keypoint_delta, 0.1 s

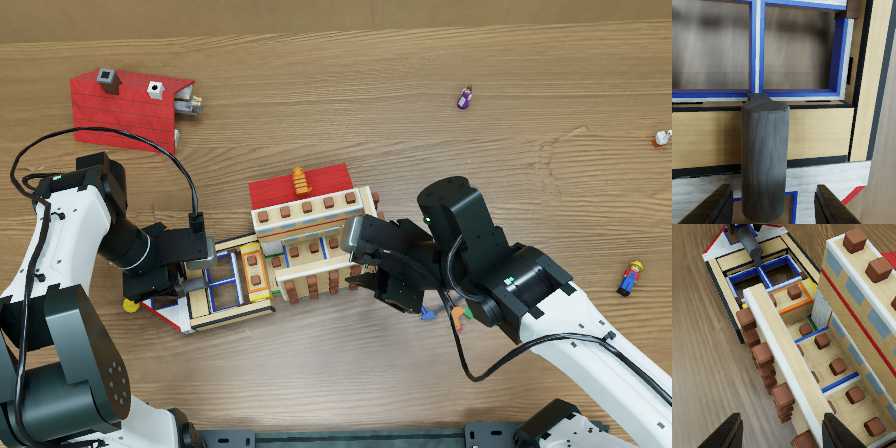R 30 715 196, -74 66 16, 22 1 98, 33. L -236 831 203, 31 93 -18, 23 -25 -94, 33. Camera 906, 0 94 34, 100 0 0

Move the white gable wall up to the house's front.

R500500500501500504499500495 L495464504498507512496500523
